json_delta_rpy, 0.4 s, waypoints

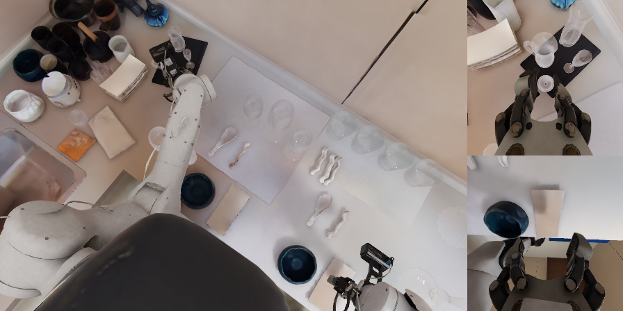R 263 -327 99, 0 4 -100, 2 -100 -4, 89. L 512 464 77, 31 70 -65, 91 -41 -1, 24. Camera 202 -4 955, 21 15 -97, 59 -81 0

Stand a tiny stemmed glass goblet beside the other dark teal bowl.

{"right": {"position": {"x": 0.1, "y": 0.0, "z": 0.0}, "grip": 0.75}, "left": {"position": {"x": 1.6, "y": 0.3, "z": 21.2}, "rotation": {"roll": 0.3, "pitch": -0.4, "yaw": 0.0}, "grip": 0.11}}
